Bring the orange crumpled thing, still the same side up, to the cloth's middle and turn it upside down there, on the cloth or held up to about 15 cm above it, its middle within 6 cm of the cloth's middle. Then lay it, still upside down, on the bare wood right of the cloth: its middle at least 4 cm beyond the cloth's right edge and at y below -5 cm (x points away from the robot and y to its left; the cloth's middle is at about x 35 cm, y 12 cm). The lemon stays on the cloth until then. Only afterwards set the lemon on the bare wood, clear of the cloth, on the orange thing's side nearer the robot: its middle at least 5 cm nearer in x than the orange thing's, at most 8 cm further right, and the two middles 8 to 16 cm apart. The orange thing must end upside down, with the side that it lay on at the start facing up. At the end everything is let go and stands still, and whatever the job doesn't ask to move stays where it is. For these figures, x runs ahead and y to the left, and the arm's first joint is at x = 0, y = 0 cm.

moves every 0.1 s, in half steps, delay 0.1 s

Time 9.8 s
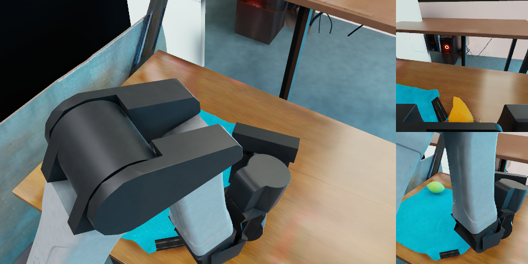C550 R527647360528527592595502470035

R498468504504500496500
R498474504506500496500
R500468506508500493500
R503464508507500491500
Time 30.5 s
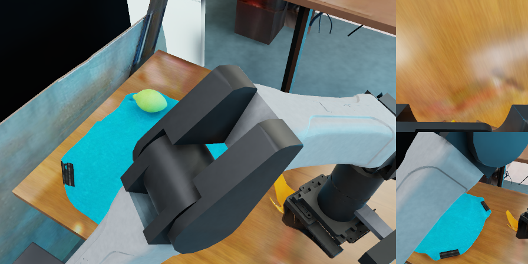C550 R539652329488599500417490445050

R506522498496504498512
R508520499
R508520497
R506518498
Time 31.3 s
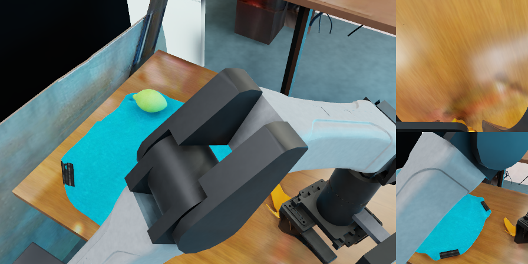C550 R540655329489599498416490447062

hold
hold
R498476500500500502511
R498452502500500500511
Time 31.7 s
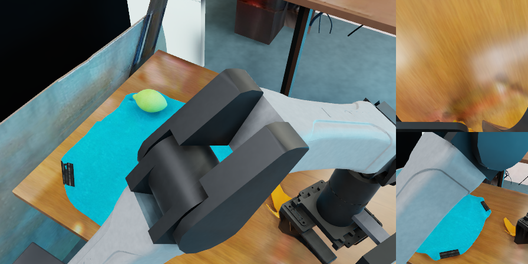C550 R540655329489599498416490447067

R477422522502494498506
R461396545504488494500
R446402560505482490500
R437412577507478485500
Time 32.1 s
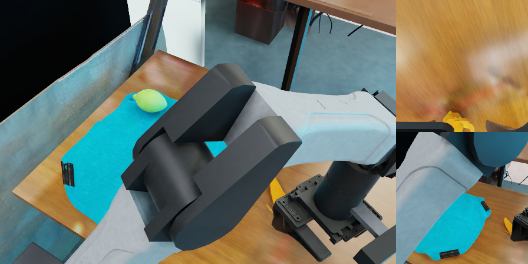C550 R536651330488599496417488446074

R433434575509478485500
R449458550505486490500
R455470547505488490500
R458468555507486485500
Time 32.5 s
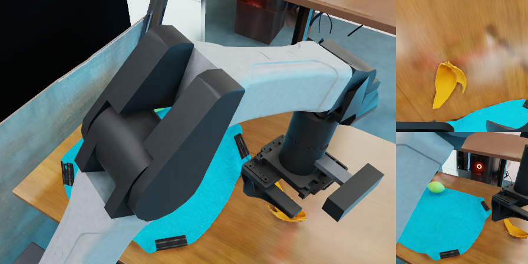C550 R525644342491600496424491436074

R452462562509484483500
R462456557511486483500
R460456561513486483500
R458460561511486483500
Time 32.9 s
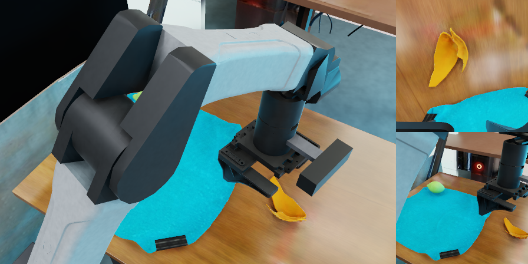C550 R517644350495600496430494429074

R450464564511484483500
R460464553509488485500
R454464557511486487500
R456464559511486487500
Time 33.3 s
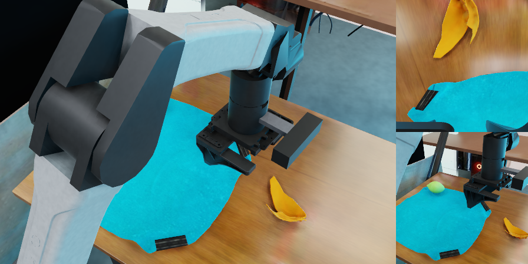C550 R508643358500600498436498423074

R451462566511484485500
R462462555511488487500
R456460561511486485500
R459460567513486485500
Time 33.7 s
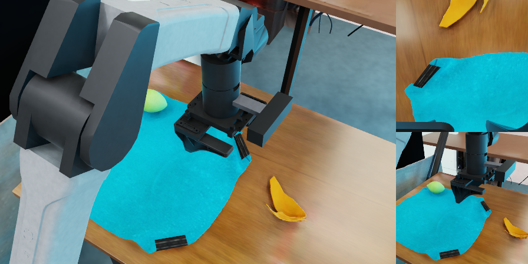C550 R499643365503600498443500418074

R455460577515484485500
R465464567513486487500
R459474567511486487500
R457486565507486489500
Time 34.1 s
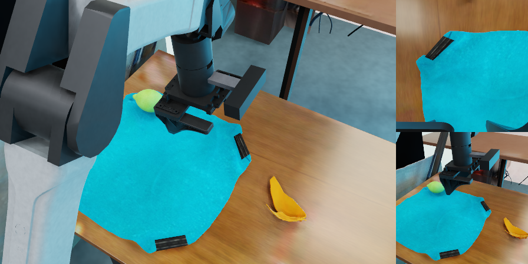C550 R491639376509600503452507413074

R449492570507484489500
R462492553505488492500
R459488549505488492500
R467484546505490492500
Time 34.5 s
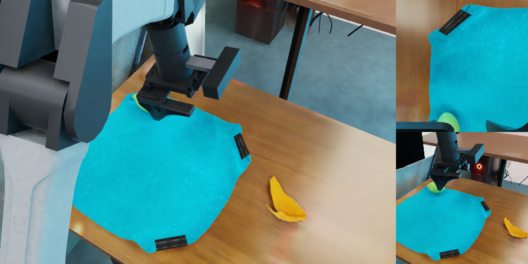C550 R483640383512599505458510410074

R469484548505490492500
R475488536504492494500
R472490526502492496500
R475490520500492496500
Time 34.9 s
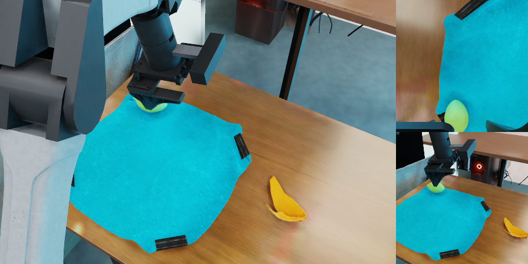C550 R479640390515598508464514408074

R479488520502494498500
R481486519502494498500
R483486517
R487488515
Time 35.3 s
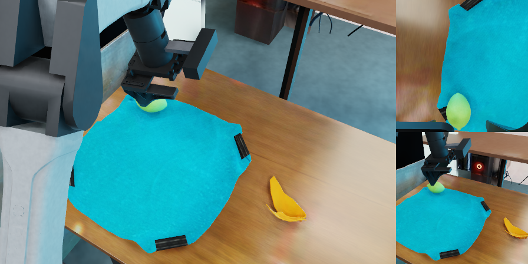C550 R476640393516598509466514407074

R485488513502496498500
R483488511500494498500
R483488513500494498500
R487488511
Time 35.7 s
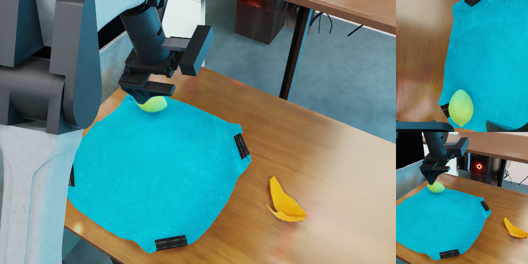C550 R475640395517598509468515407074

R490488505
R494488500
R496488502
R496488502
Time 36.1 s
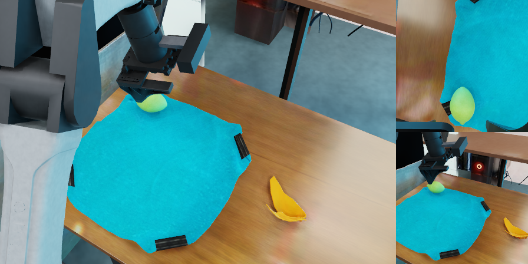C550 R474640395517598509468514406074

R496490502
R496494502
R496498500
hold
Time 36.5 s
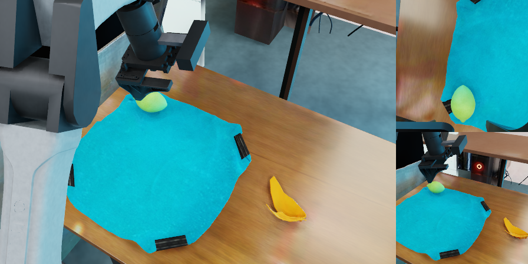C550 R474639395517598510469515406074

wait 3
R500518500
R500534500502502498500
R504556502
R508570501
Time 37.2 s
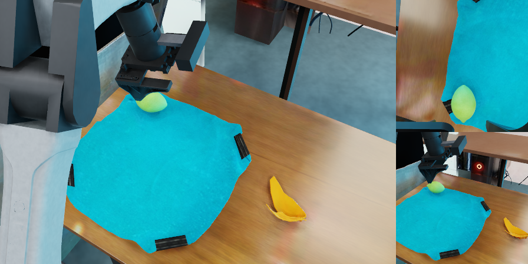C550 R474641395517598509469515406074

R511562509
R513554513
R513542511
R511532509
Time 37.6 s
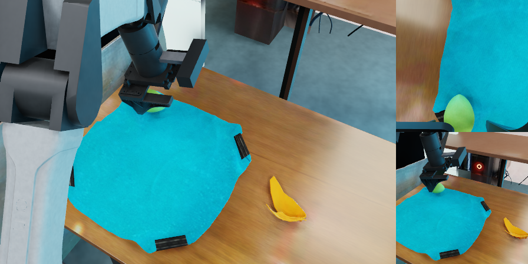C550 R474650396517598509469514406074

R508520505
R506516502
R506512498500500500495
R506512496498500500495
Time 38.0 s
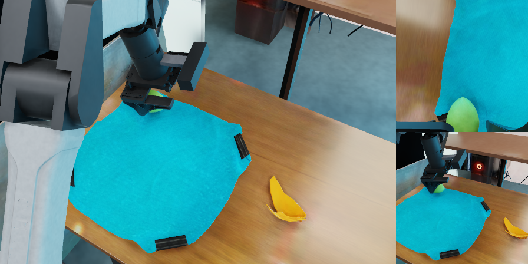C550 R474651397518598511469516406070

R506512496498500500491
R506512496498500500491
R506508496500500500491
R506506498500500500491
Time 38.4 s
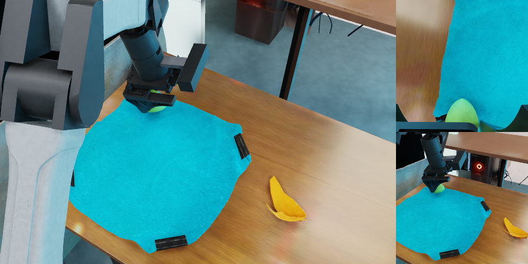C550 R474652397518598510469515406058

R506504498500500500491
R504498500502502500491
R504498500502502500491
R502498500500502500491
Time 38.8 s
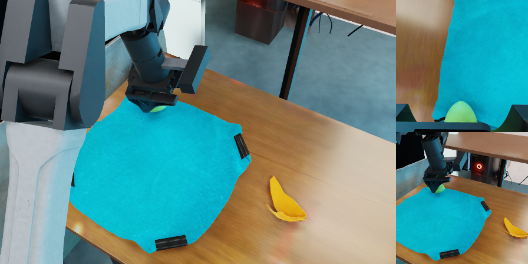C550 R475653396518598510469515406043

R500496498500500500491
R500496498500500500495
R500498498500500500495
R502482494500500500495
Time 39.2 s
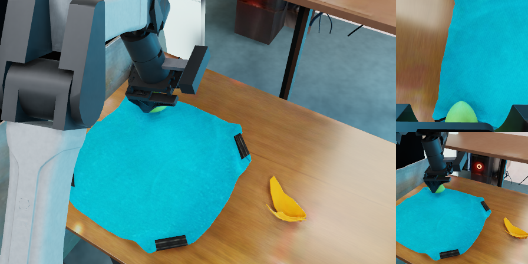C550 R475653397518598510469515406042

R503466492500500500505
R507442485
R509420481
R507414483
R506412496506500500500
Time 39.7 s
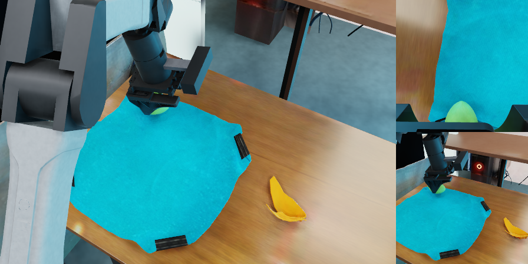C550 R476651393517598507468512406042

R501424508508498499500
R499440510508498499500
R497452508508498499500
R496460506508498499500
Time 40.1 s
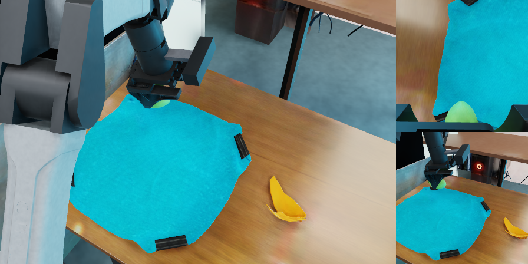C550 R477646393517598507468512406042

R497460508508498499500
R497460508508498499500
R497462508508498499500
R497470510506498500500
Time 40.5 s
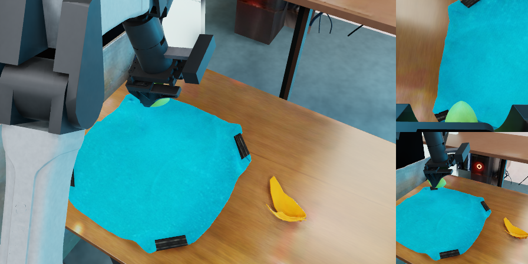C550 R477643392517598508468513406042

R497484510
R496496506
R496506498
R496508498
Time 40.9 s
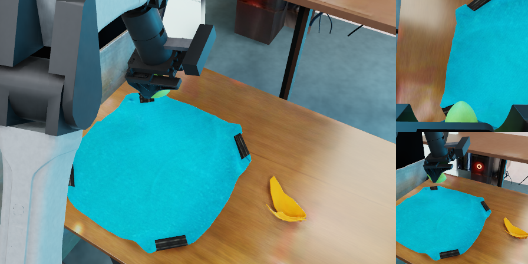C550 R477640394518598510468516406042

R496508498
R496508498
R498508498
R498508498
R498508498
R498508498
R500506498
R510506477
R521508456
R533504433
R549488430
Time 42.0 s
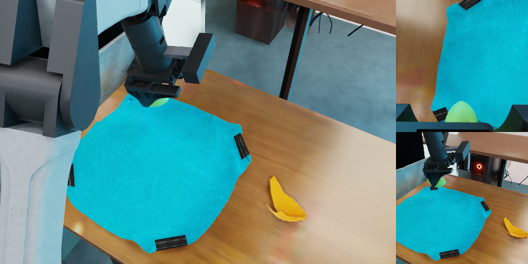C550 R476644388516598506469511406042

R560474440510502497500
R546472471514500495500
R542480469512498495500
R539490459510496495500
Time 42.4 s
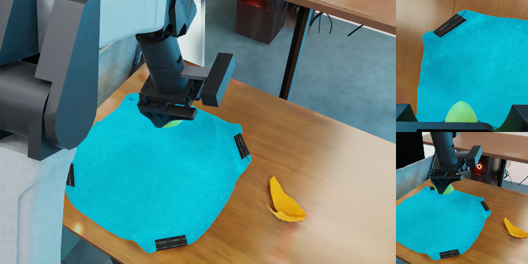C550 R484642377516599505467510406042

R542494437506496498500
R543490451506500498500
R547486453508500495500
R545488453508498495500
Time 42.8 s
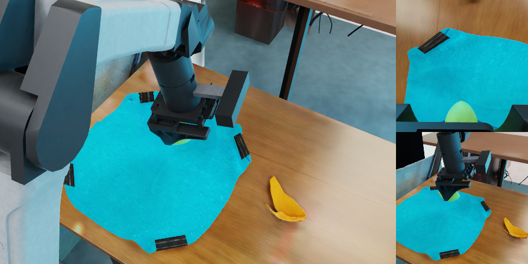C550 R490642366516599505467510406042

R546490437506496496500
R540492449506498496500
R540492449506496496500
R540492447506496496500
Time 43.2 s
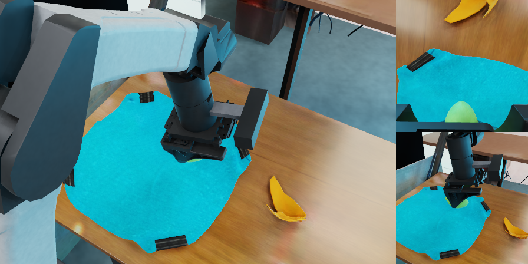C550 R495642356516599505467510406042

R545492435504496498500
R540492447
R540494447504496496500
R538496445504494496500
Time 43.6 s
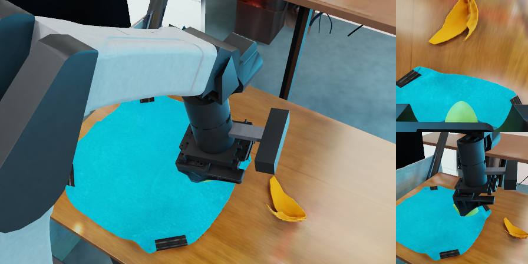C550 R501642345516599504467509406042

R541496431504496498500
R538494443
R540494445504496496500
R538496443504494496500
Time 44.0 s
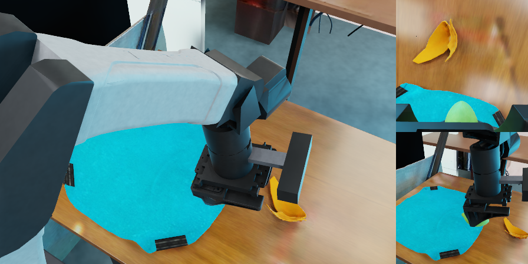C550 R507642334515599504466509406042

R541496433504494496500
R536496441
R536500443502496496500
R536504443502494496500
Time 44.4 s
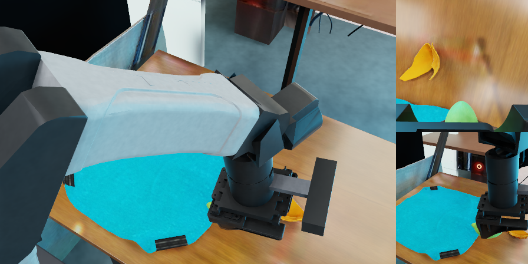C550 R512642324515599504466509406042

R538508439502494496500
R532520448
R524528466502494496500
R517534483502494496500
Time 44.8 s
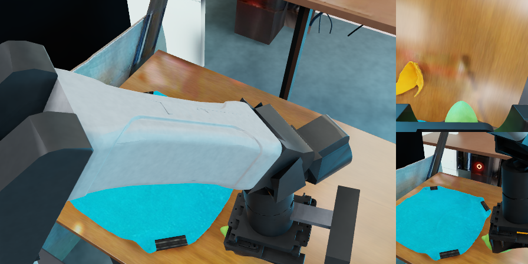C550 R517644316515599503466508406042

R515530491502496496500
R514532495
R508534495
R506536496
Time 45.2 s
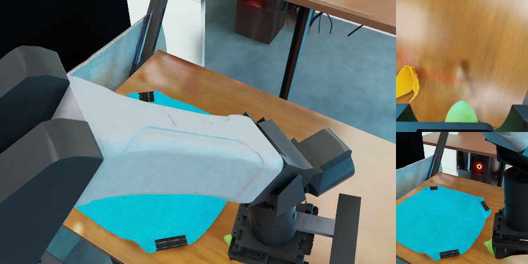C550 R518647315517598505469510405042

R504534496
R506528498
R506528498
R506530498
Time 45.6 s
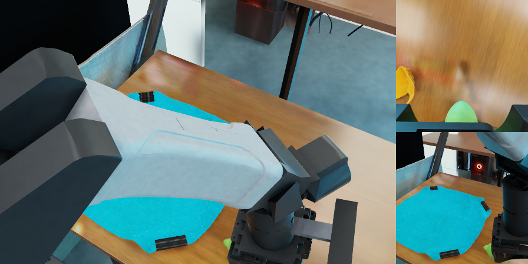C550 R518650315517598505469510405042

R504528496
R502524496500502502532
R502516496500502502532
R502514496500502502522
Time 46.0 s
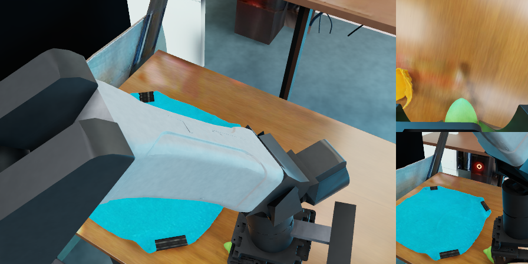C550 R518652315517598505469510405073

R502514494
R502514494
R502512494
R500508496
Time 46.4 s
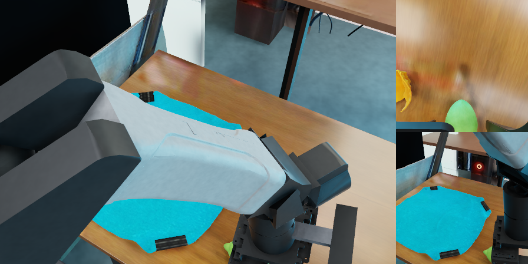C550 R519653314516599505468510406074

R498504498
hold
hold
hold
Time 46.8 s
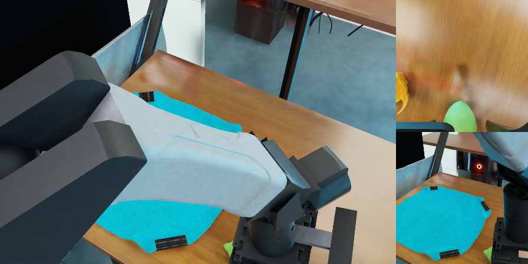C550 R519653314516599505468510406074

hold
R496478500
R492454499
R484418497
R482382499
R490382505504500494500
R490402505504500494500
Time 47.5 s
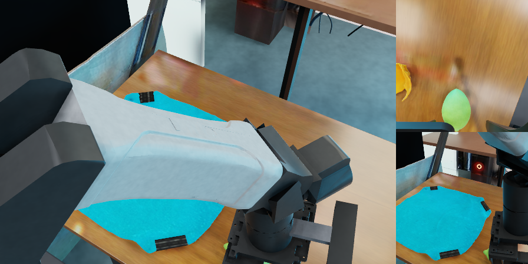C550 R517645313515599504468509406074

R484444499
R480470497
R486478501
R494478504
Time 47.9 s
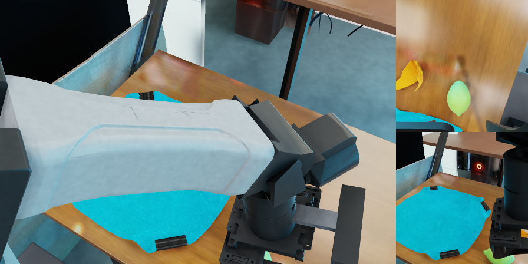C550 R515638313516599505468510406074

R498478506
R500478506
R503478508
R505480508
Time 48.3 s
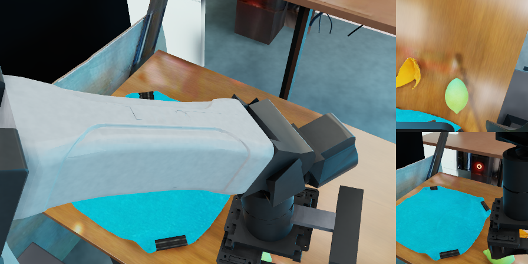C550 R515637312515599504468509406074

R504488506
hold
hold
R498504498
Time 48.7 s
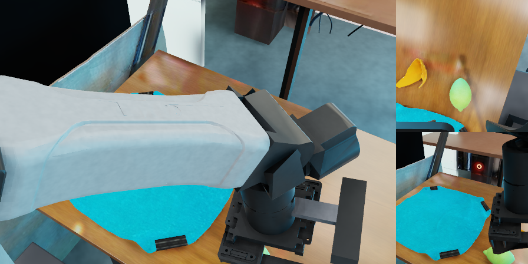C550 R515635313517598505468511406074

hold
hold
hold
hold
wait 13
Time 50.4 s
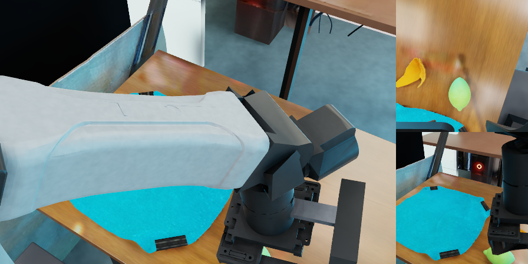C550 R515635313517598505468510406074

done
